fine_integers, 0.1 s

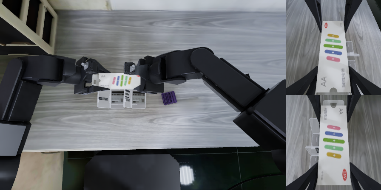R 644 -37 128, 2 60 -80, 100 -1 2, 54. L 644 65 126, 0 -77 -64, -100 1 -1, 54. Base. Camera 507 -40 636, 17 -3 -98, -1 -100 3
64358,-3687,12752,-18620,-18602,-6335,5424,64436,6499,12601,16842,-17099,8022,5373,0,0,0

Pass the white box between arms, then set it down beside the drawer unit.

64358,-3686,12752,-18610,-18634,-6326,5290,64428,6490,12553,16842,-17099,8022,4965,-3,-1,1
